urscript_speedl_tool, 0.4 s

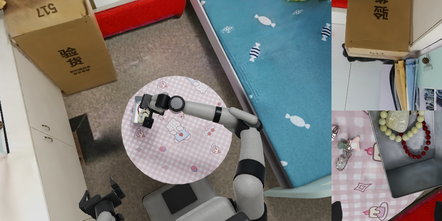R -62 1132 380, -14 98 17, -95 -18 27, 67. L -228 913 15, -37 62 69, -87 4 -50, 89. Camera 1291, 0 95 30, 100 0 0

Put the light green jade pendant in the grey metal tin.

speedl(in_tool([-0.079, -0.102, -0.156, -0.06, -0.11, 0.34]), a=5) # right
rq_move(0) # right
speedl(in_tool([0.000, 0.000, 0.000, 0.00, 0.00, 0.00]), a=5) # left
rq_move(3) # left
